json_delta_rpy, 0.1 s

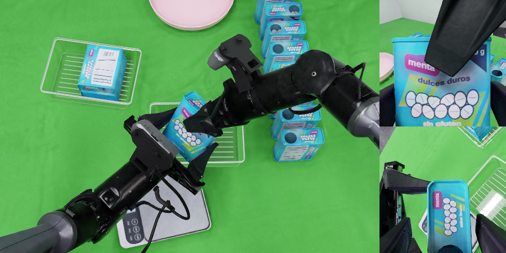R 328 -15 233, 10 72 -69, 60 -60 -53, 61. L 316 0 207, 66 -72 -22, -74 -66 -8, 81. Camera 12 29 948, 38 -3 -92, -8 -100 0

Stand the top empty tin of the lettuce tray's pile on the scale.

{"right": {"position": {"x": -0.5, "y": 0.0, "z": 0.1}, "grip": 0.54}, "left": {"grip": 0.75}}
